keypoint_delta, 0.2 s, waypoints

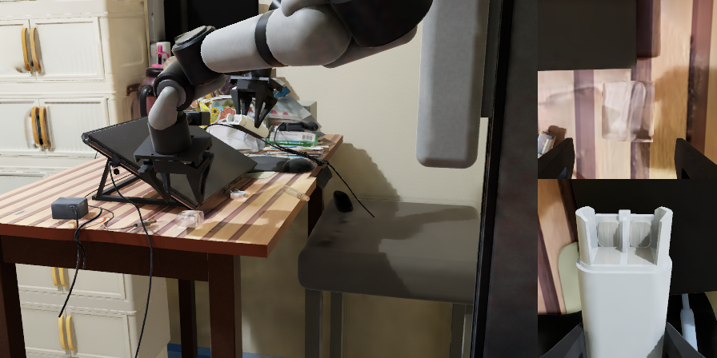R -44 197 1307, -18 92 -34, -88 0 47, 38. L -135 253 920, 9 94 32, 96 0 -28, 52. Camera 307, 0 24 97, 100 1 0

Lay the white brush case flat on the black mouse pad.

R488512538487491492508491475 L500500500504500499495500501
